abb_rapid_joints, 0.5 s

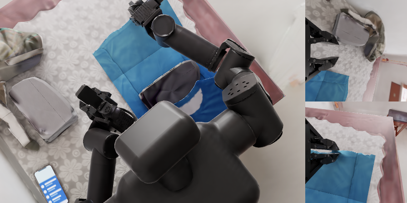R joints -26 -23 30 -76 -114 -13 -63, 555 -264 102, 39 -4 -92, -91 -16 -38, 9. L joints 1 15 -40 -116 56 28 80, 380 75 161, 61 20 -76, 31 -95 0, 41. Camera 54 25 1505, 13 -10 -99, -60 -80 0
T_ROB_R: MoveAbsJ [-25.9,-22.7,29.7,-76.0,-114.4,-13.1,-62.6], vmax, fine, tool0;
T_ROB_R: g_MoveTo 9.3;
T_ROB_L: MoveAbsJ [1.1,15.5,-40.5,-116.3,56.3,28.2,79.7], vmax, fine, tool0;
T_ROB_L: g_MoveTo 41.0;

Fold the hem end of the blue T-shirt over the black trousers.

T_ROB_R: MoveAbsJ [-8.1,-29.3,29.2,-110.1,-100.8,-29.7,-74.2], vmax, fine, tool0;
T_ROB_R: g_MoveTo 0.0;
T_ROB_L: g_MoveTo 41.6;
